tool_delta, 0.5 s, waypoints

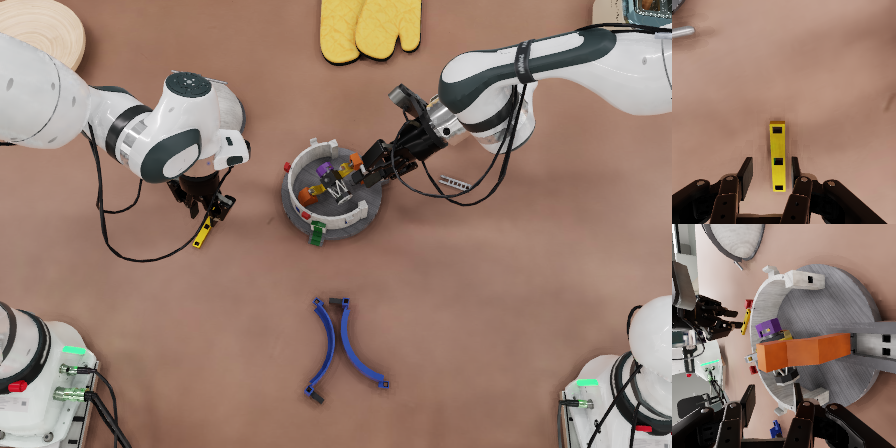R 51 983 503, -75 58 -31, 55 81 19, 42. L -271 1056 455, -12 97 -21, 91 2 -42, 42. Camera 1090, 0 92 38, 100 0 0

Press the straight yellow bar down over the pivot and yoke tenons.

R500500500500500500501 L507505516498499499499
